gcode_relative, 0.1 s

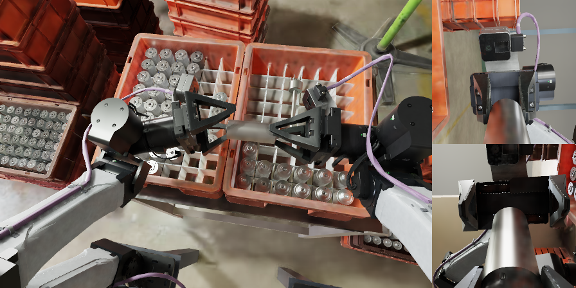R 274 -45 250, -2 100 0, -2 0 -100, 34. L 288 37 247, 32 -95 1, -4 0 100, 87. Camera 94 -15 666, 33 15 -93, 17 -98 -10

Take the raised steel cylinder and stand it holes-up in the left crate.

T1 G91 G1 X-0.1 Y0.2 Z-0.4 A0.0 B0.0 C0.0 S18.3
T2 G91 G1 X-0.4 Y-0.1 Z-0.7 A0.0 B0.2 C0.1 S87.2
